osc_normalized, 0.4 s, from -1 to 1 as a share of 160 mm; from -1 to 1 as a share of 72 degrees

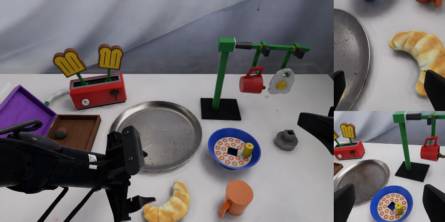R 268 -253 242, 82 47 -33, 41 -88 -24, 75. L 263 45 82, 33 -59 -74, -94 -19 -27, 88. Camera 17 -5 497, 73 0 -68, -1 -100 -1

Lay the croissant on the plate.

[0.000, 0.000, 0.000, 0.000, 0.000, 0.000, -0.53, -0.192, -0.050, -0.078, -0.005, 0.117, -0.020, -0.77]
